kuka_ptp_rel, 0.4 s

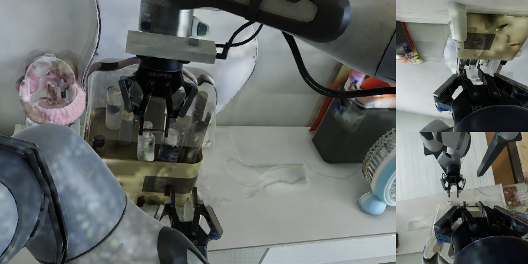R joints 136 -53 -95 -91 -35 81 53, 518 -124 266, -39 4 -92, 14 99 -1, 41. L joints -30 52 -37 -121 144 68 -152, 463 -191 146, 97 -10 20, 11 99 -6, 40. Camera -3 -3 751, 70 -28 -66, -20 -96 19

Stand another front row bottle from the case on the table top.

R: GRIP(0.4)
L: PTP_REL {A1 9.28, A2 -6.05, A3 -2.77, A4 -4.07, A5 2.15, A6 5.37, A7 0.24}
L: GRIP(38.6)
